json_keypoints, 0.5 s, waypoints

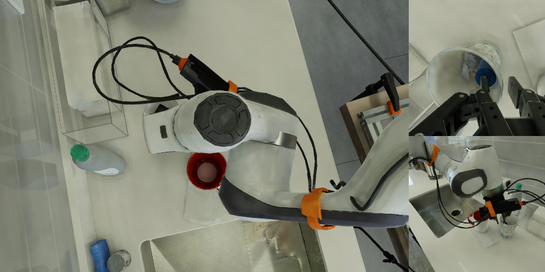R 565 -321 107, 18 -21 -96, -63 72 -28, 26. Camera 554 -162 889, -5 -17 -99, -96 28 0
{"arm": {"points": [543.3, -295.9, 222.3, 579.6, -338.0, 113.5, 550.7, -304.7, 100.7]}}

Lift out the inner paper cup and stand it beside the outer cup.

{"arm": {"points": [551.8, -306.7, 268.1, 577.6, -337.1, 152.7, 547.8, -303.0, 146.1]}}
